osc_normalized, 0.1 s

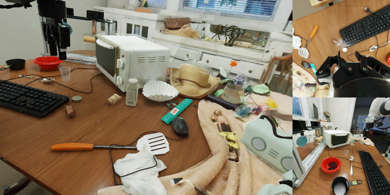R 397 -129 184, -3 -3 -100, 26 96 -4, 64. Camera 21 -638 352, 81 37 -45, 47 -88 11

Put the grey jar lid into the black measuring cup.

[0.043, -0.004, -0.146, 0.011, -0.012, -0.002, -0.33]
